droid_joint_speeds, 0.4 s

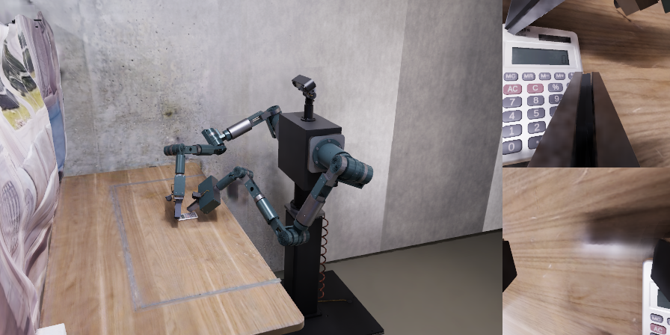R joints -22 96 44 -49 57 78 46, 648 54 43, 18 49 -85, -6 -86 -51, 80. L joints -113 -102 154 -101 15 83 -65, 581 -15 31, 68 -35 -65, -14 -93 35, 0. Torso joints 0. Base. Camera 851 1754 867, -28 -90 -34, -96 30 0

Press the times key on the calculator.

[0.00, 0.00, 0.00, 0.00, 0.00, 0.00, 0.00, 0.00, 0.00, 0.03, -0.01, -0.05, -0.01, 0.01, 0.02, 1.00, 0.000, 0.000, 0.000, 0.000]
